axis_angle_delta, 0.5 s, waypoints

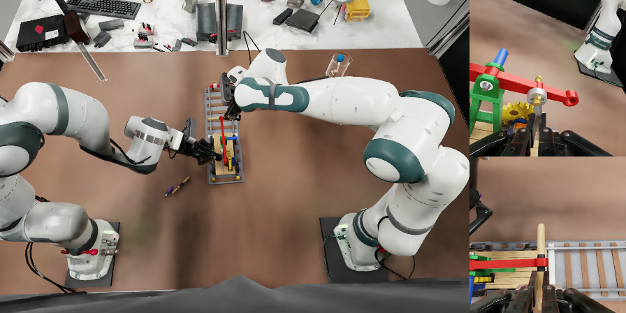R 435 -10 205, -2 42 -91, 100 5 0, 9. L 274 29 158, -15 -87 -48, -93 -4 37, 8. Camera -154 -9 1117, 41 -2 -91, -3 -100 2

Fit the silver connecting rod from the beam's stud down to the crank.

right position: 0.0 0.0 0.0; rotation: 0.74 -0.65 0.19 0.1; gripper: 0.0
left position: 1.2 0.3 -0.3; rotation: 0.06 -1.00 -0.01 20.9; gripper: 0.0
